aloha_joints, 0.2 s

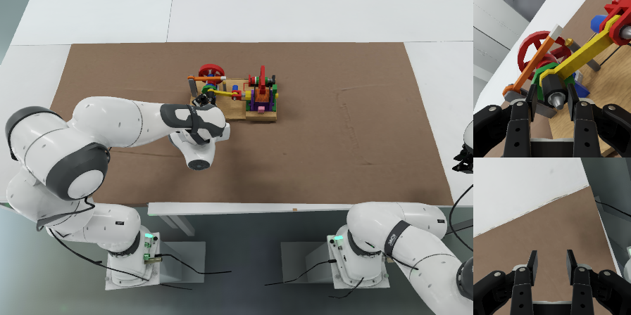R joints -3 -48 -47 -151 -36 110 90, 213 -715 143, 0 -2 -100, -91 41 -1, 38. L joints -10 0 -38 -145 127 129 -103, 510 127 115, 96 -3 -29, -24 -64 -73, 36. Camera -179 1 1049, 42 2 -91, 0 -100 -2
[-0.179, 0.007, -0.668, -2.536, 2.210, 2.255, -1.796, 0.41, -0.055, -0.838, -0.825, -2.630, -0.624, 1.913, 1.573, 0.43]

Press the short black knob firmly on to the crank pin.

[-0.176, 0.005, -0.653, -2.539, 2.235, 2.261, -1.288, 0.41, -0.055, -0.838, -0.825, -2.630, -0.624, 1.913, 1.573, 0.43]
